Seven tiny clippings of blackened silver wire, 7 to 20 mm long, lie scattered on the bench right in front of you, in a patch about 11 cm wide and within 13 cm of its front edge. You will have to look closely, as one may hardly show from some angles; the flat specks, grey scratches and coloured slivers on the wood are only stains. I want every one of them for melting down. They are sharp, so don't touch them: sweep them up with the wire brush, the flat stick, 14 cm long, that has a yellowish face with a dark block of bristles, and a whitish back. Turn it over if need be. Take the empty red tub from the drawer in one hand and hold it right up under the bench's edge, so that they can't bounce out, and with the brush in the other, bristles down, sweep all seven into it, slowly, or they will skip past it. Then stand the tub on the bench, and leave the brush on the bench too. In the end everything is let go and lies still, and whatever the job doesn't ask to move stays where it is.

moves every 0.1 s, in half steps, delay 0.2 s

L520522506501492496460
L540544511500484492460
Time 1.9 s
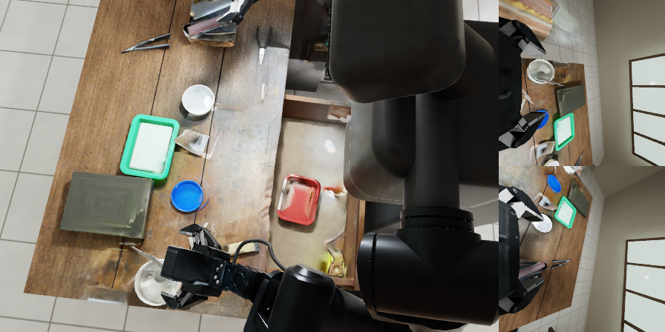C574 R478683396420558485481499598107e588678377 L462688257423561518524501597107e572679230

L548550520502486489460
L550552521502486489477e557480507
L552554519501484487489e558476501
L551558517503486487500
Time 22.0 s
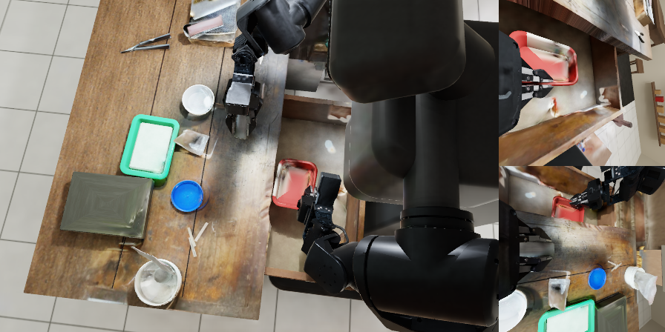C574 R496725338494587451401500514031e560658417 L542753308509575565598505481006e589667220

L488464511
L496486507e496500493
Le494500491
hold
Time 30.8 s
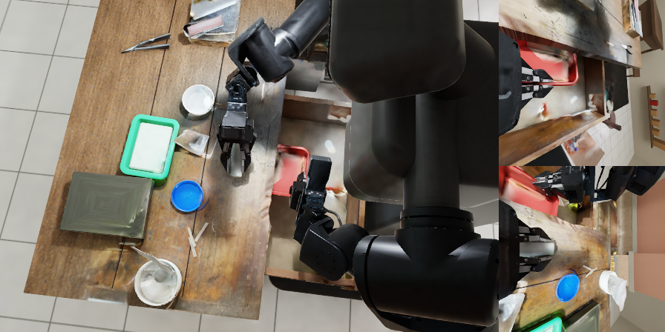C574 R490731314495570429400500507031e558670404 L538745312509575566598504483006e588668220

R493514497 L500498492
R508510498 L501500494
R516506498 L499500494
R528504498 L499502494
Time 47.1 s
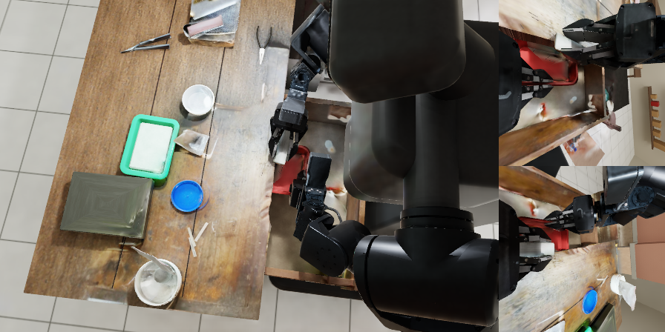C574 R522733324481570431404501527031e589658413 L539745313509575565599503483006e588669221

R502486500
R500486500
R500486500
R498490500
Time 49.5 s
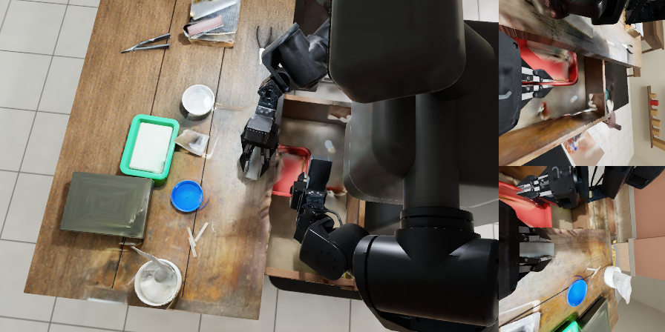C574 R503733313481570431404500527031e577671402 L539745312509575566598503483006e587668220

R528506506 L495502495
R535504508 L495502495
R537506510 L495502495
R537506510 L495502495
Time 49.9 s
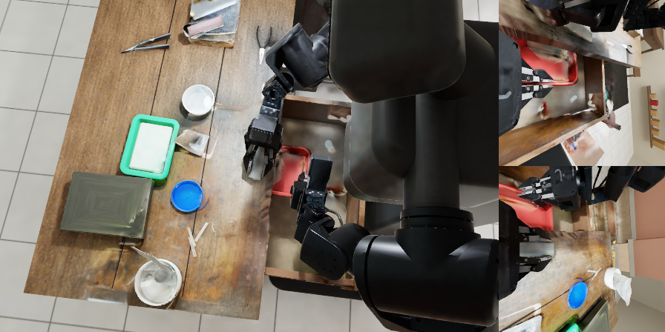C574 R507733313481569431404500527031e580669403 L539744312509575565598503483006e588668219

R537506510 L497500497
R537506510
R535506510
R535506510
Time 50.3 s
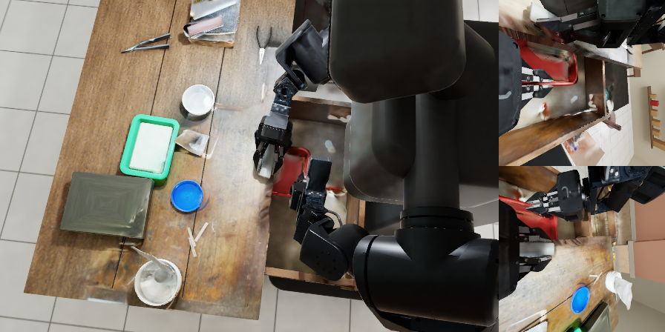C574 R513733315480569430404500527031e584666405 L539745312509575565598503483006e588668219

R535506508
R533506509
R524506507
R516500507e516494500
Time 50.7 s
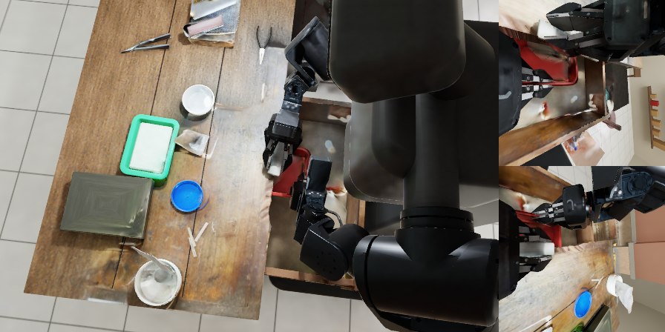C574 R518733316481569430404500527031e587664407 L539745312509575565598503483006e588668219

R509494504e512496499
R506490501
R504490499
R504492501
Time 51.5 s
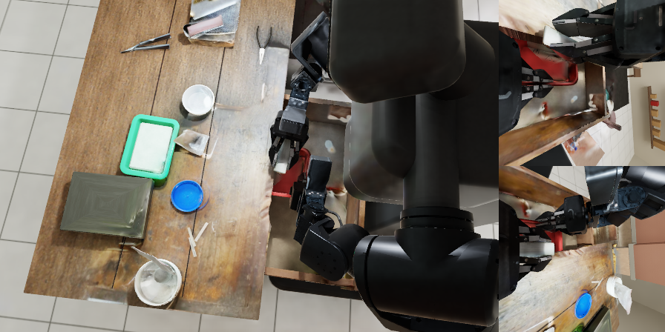C574 R521730317481570431404500527031e590662409 L539745312509575565598503483006e588668219

hold
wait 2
R476500483 L500504500
R449502467 L500508500
R456498471 L500508500
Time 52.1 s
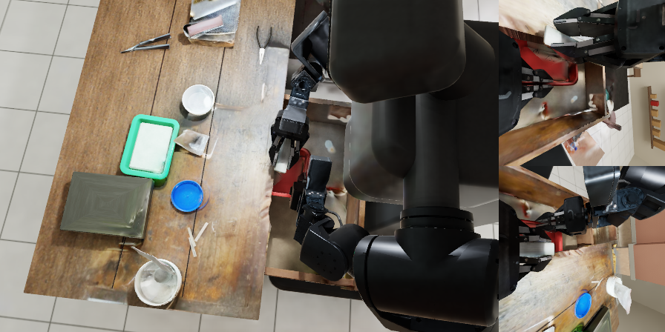C574 R520730316482570431404501527031e588663407 L539745312509575565598503483006e588668219

R454498472 L499506486
R447502467 L498502474
R457498473 L499504478
R469504481 L501502479
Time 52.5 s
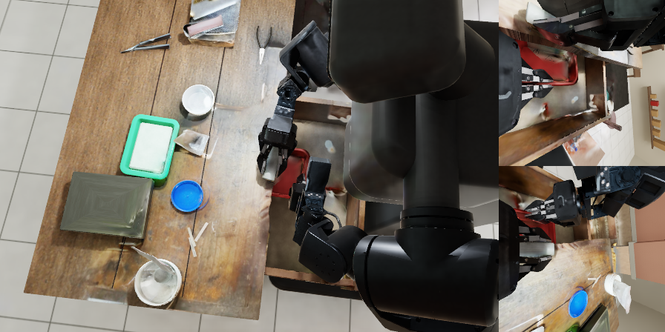C574 R510730309482570431404501527031e582669401 L538745309508575565598504483006e587667218

R477516483 L500502475
R483516488 L501500479
R492514494 L503496493
R506510501 L504496501
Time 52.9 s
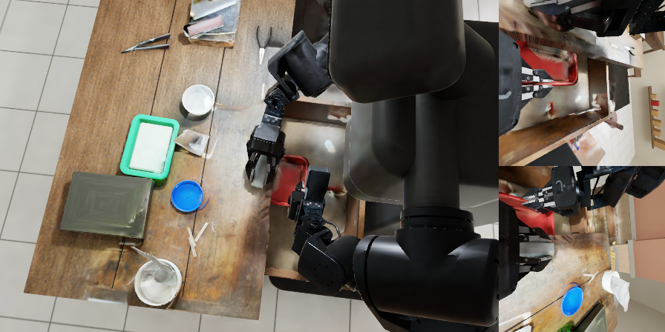C574 R506732307481570431404501527031e579672398 L537745305508575565598504483006e587666215

R517506502
R528506506
R534506506
R535504508
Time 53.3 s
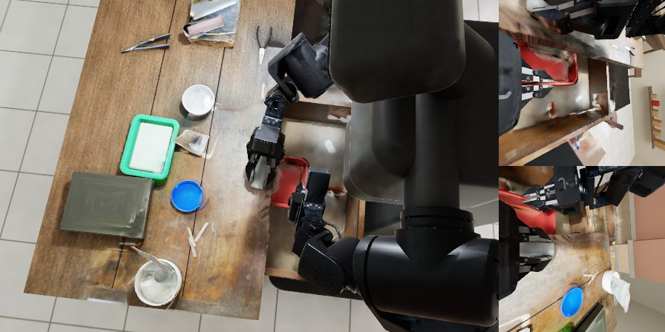C574 R508733307481569430404500527031e580672399 L537745305508575565598504483006e587666215

R537504510
R535506510
R535506508
R535504508
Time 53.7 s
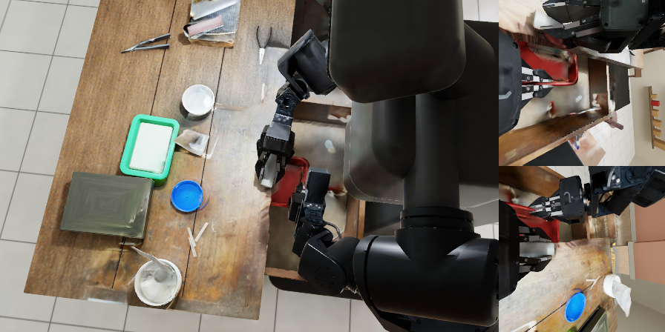C574 R514733309481569430404500527031e584669401 L537745305509575565598504483006e587666215

R537504510
R526490506
R515476505
R487474526506496501490
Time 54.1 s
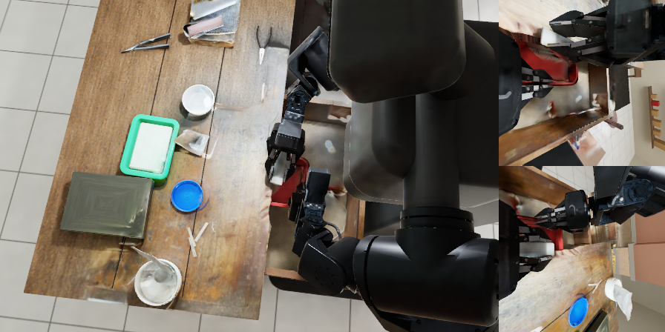C574 R520733310481570431404501527031e587666404 L537745305509575565598503483006e587666215

R469484550514494499490
R463490545513496501490
R461488542511494502490
R461490552514492497490
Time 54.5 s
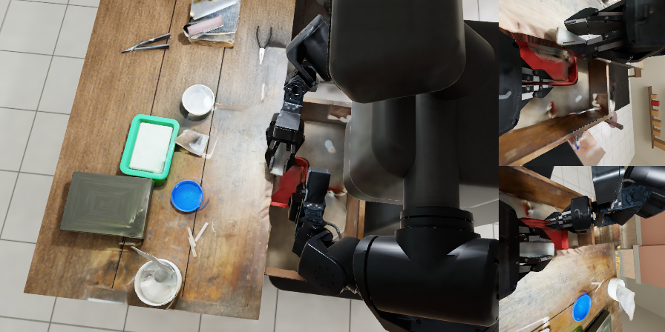C574 R517729317484574435403500524031e584665407 L537745305509575565598503483006e587666215

R459490544513496501490
R461488542513494501490
R467490543512492499490
R463488544513494501490e474496510
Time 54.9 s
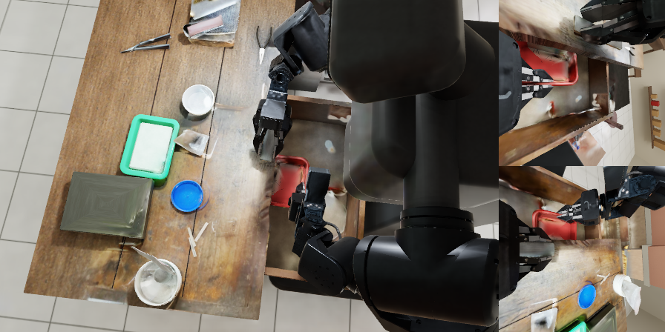C574 R511728326490580441402502519031e578664410 L537745305509575565598503483006e587666215

R475494526508498500490e488500503
R480496519504500501490
R484496520506498501490
R481496523506496501490
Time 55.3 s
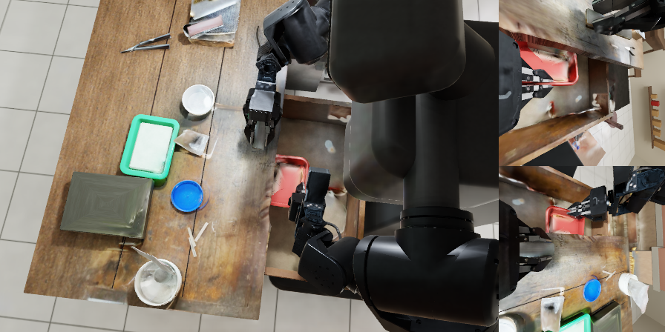C574 R507726332491583445401500516031e574663412 L537745305509575565598503483006e587666215

R484496518504496499490
R487498515504498499490
R489500513
R490500511504500501490
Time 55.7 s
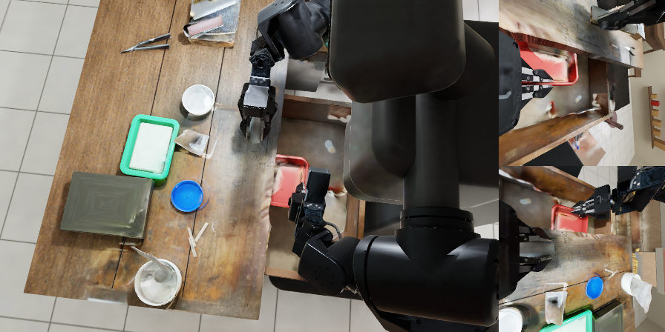C574 R504725335493585448401501514031e572662414 L537745305509575565598503483006e587666215

R492500510
R494498508502498500490
R494498508
R494500508502498500490
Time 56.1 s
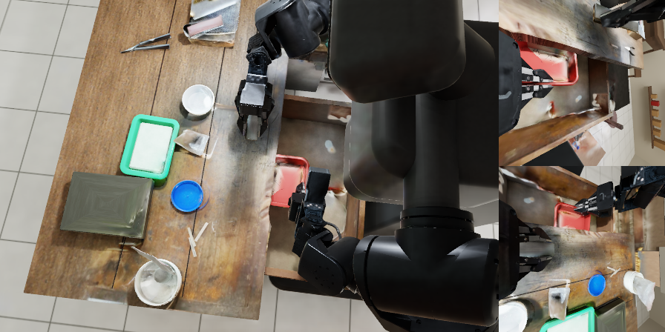C574 R503725337493586450401500514031e570662414 L537745305509575565598503483006e587666215

R495500505
R497502503
hold
hold
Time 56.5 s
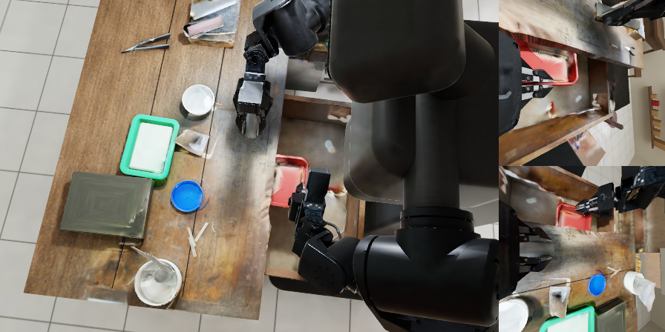C574 R502725338494586450401501513031e570661415 L537745305509575565598503483006e588666215

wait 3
R500502500496500501490 L504506493500498502495
R500504500492500502490 L509510484
R501508506492502502490 L519512459501500506495
R501508504492502500490 L524516437501500512495
R501506504492502500490 L531516429498500511495
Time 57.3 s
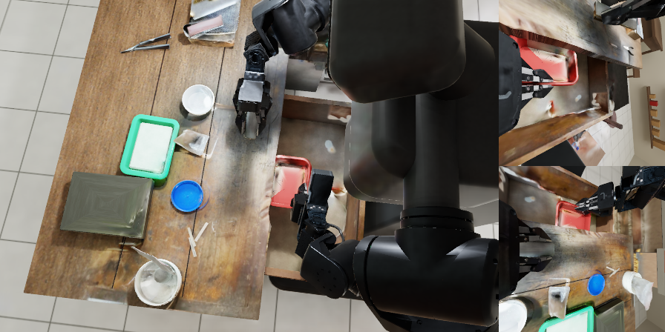C574 R502725338493584447401500513031e571661415 L539745303506574567598507484006e588663211

R499506502492500502490 L532506427498500509495
R500506502490500502490 L528496426498500509495
R500506502492502500490 L521494442497500507495
R501506504494502499490 L510472457
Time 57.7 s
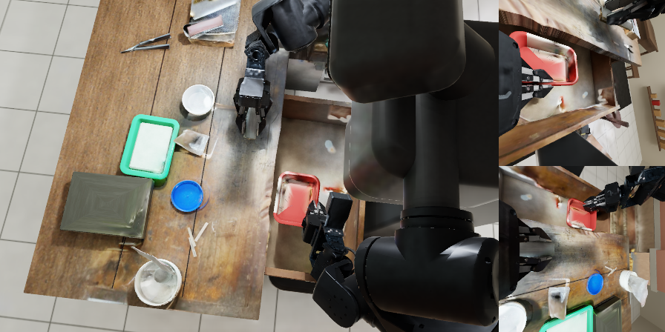C574 R502726338493581441401500512031e573660416 L545746290500574568598515483006e590654202

R500504502492500502490 L502448463
R500504502492500502490 L496448466
R499506504492502500490 L491448469
R499506502490502500490 L481440470e485448460
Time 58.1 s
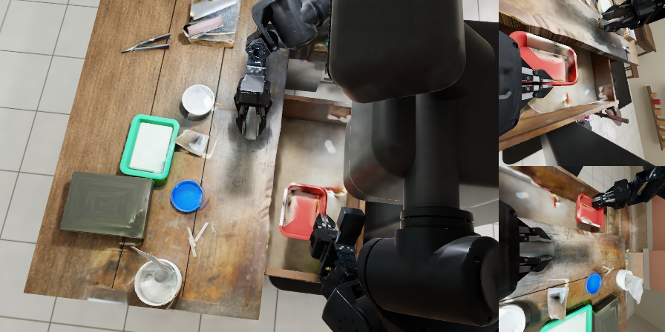C574 R502728338492578438401500512031e575659416 L547738283500574568597516483006e590644194

R499506502494502501490 L482452477e484458467
R500506502492500502490 L463468490
R500504500488500503490 L440476500
R499506504494502501490 L446484498
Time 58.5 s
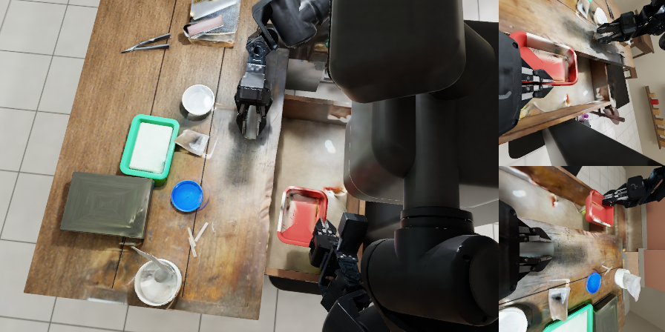C574 R502728338492574433401500512031e576659416 L544728279501574567598514483006e588638189

R499504502494502499490 L444496505499498506495
R498502500492500502490 L435504511
R499504502492500502490 L428504519
R500504500492502500490 L426504519
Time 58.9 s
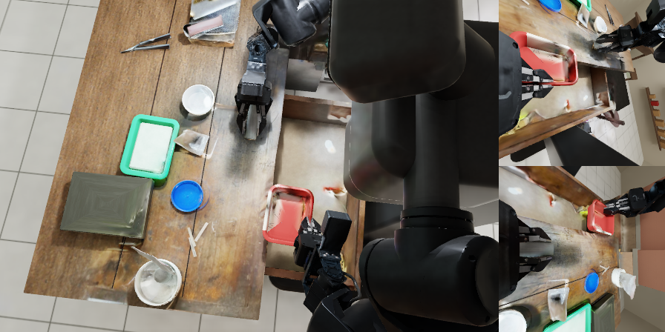C574 R502730339491571430401500512031e577659416 L532726280499574567597516483006e585643190

R498504500492502500490 L424504520
R498504500492502502490 L426504519
L456502512
R500502500494502501490 L465504510e473522506
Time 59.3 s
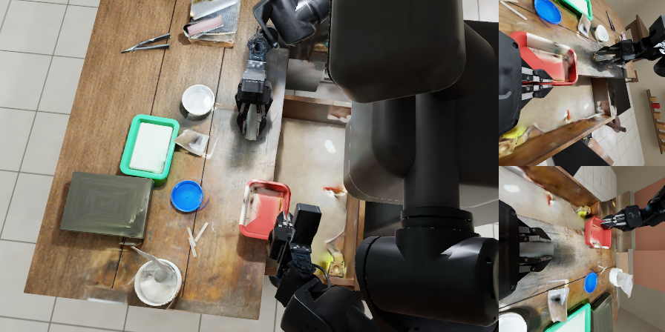C574 R502731339491567427401500513031e578659415 L519727284499574567597516484006e579653194

R498500499492500502490 L467508510e471524507
R499502502494500499490 L463508507
L469506507
R496498501496502501490 L477506505
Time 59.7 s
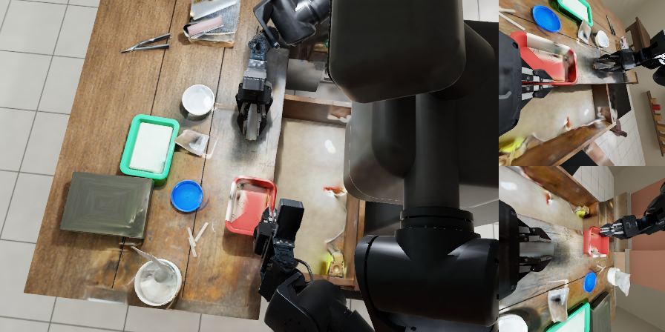C574 R502731339491565424401501512031e578660415 L512728286499574567597517484006e574658196

R498498499494502501490 L484510504
R498500500494502501490 L488512503
R500502500 L492512502
R498502500496500501490 L492510502
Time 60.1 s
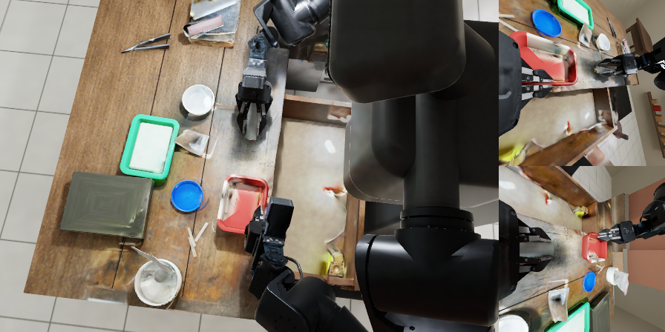C574 R502731339490563423401501513031e578660415 L509729287498574567597517484006e572660198

L494510501
R500502500494500501490 L495510503
R500500498494500501490 L495510503
L496506501
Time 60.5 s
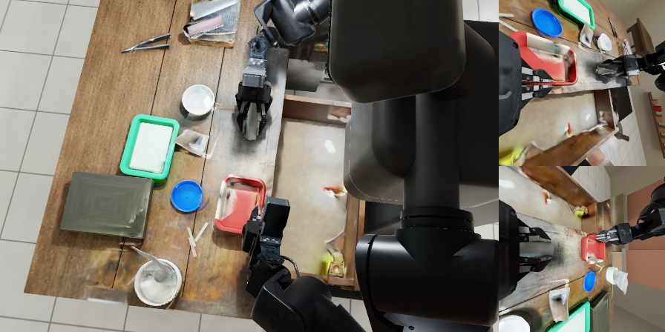C574 R502732339490561421401500513031e578660414 L507731287498574567597517484006e571662198

hold
hold
hold
hold
hold
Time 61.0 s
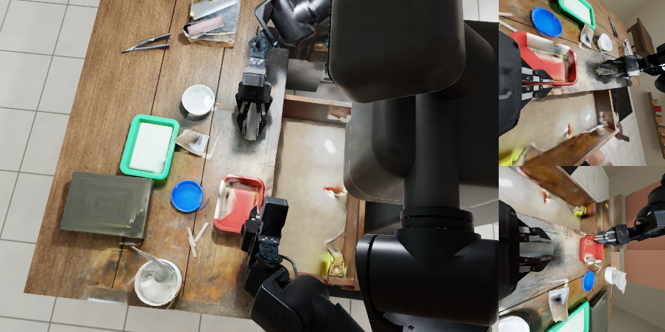C574 R502732339490560421401500513031e578661414 L507731287498574567597517484006e570662199

R500500500500500500520 L500502500500500500523
R500500500500500500520 L500502500500500500523
R500500500500500500518 L500500500500500500518
R500500500500500500506 L500500500500500500505
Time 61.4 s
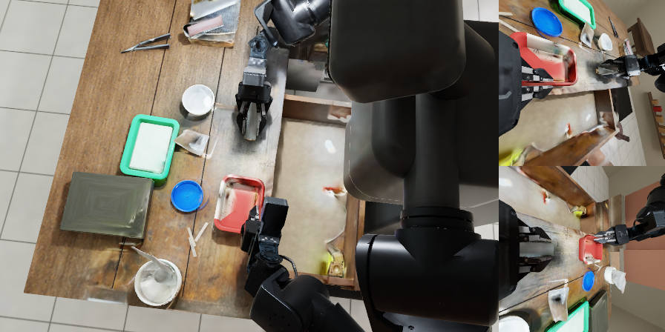C574 R502732339490560421401500513045e578661414 L507732287498574567597517484023e570662199

hold
hold
hold
hold
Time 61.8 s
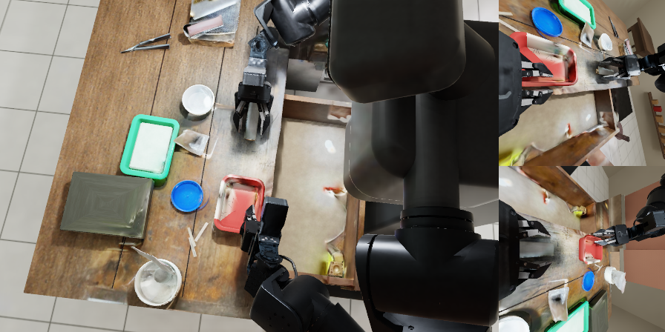C574 R502732339490560421401500513050e579659416 L507732287498574567597517484027e570661198

R503462514 L499458488
R504424526 L501418477
R504410544 L495400462
R510416553 L497404453
R509456537 L496444466
R506490515 L496484484
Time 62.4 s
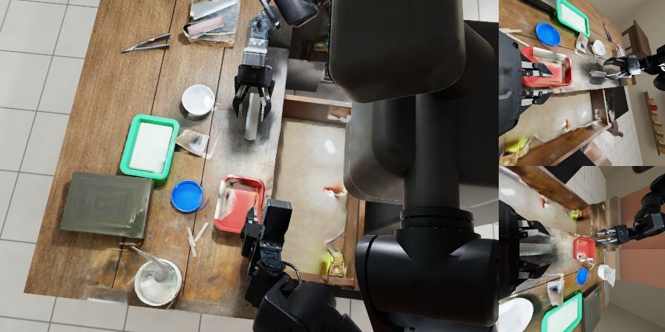C574 R502715346490559420401501513050e580651421 L508714282499574568597516484027e572655193

R504500499 L499500496
L497498497
L497498497
L497498497
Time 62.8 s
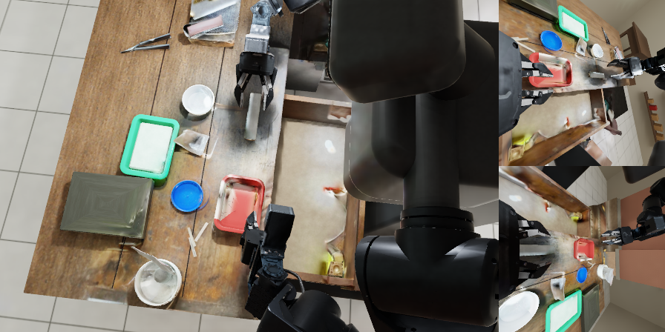C574 R503714348490560421401500513050e581647424 L507712280499574567597517484027e573652191

hold
hold
hold
hold
hold
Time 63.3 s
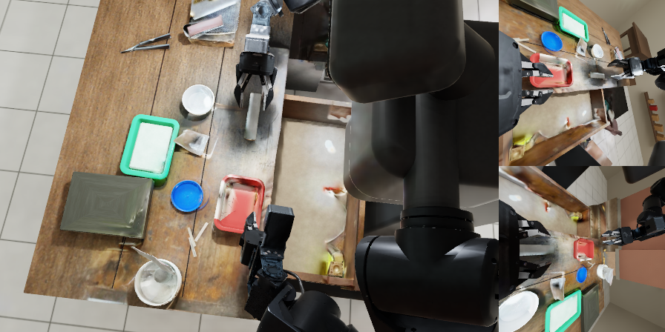C574 R503714348490560421401500513050e581647424 L507712280498574567597517484027e573652191

hold
hold
hold
hold
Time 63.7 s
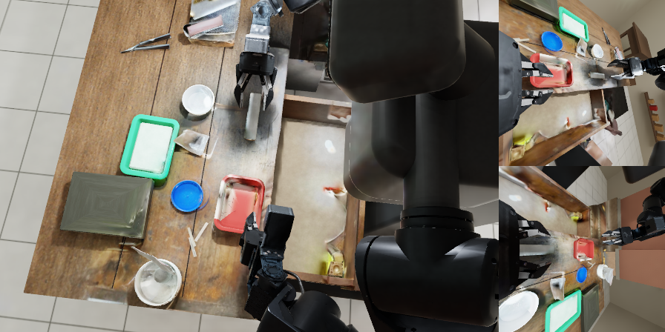C574 R503714348490560421401500513050e581647424 L507712280498574567597517484027e573652191

hold
hold
hold
hold
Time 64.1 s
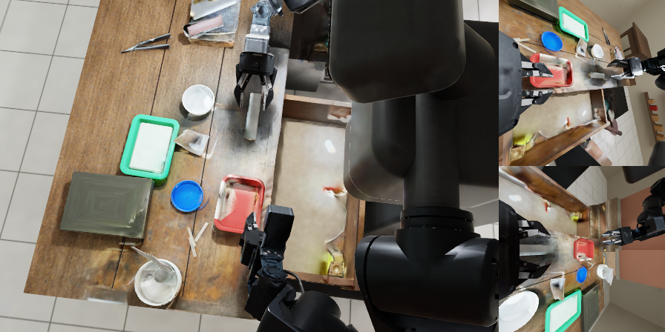C574 R503714348490560421401500513050e581647424 L507712280498574567597517484027e573652191

hold
hold
hold
hold
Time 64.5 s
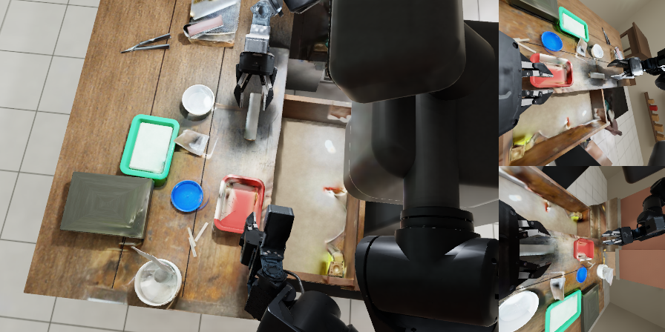C574 R503714348490560421401500513050e581647424 L507712280498574567597517484027e573652191

done
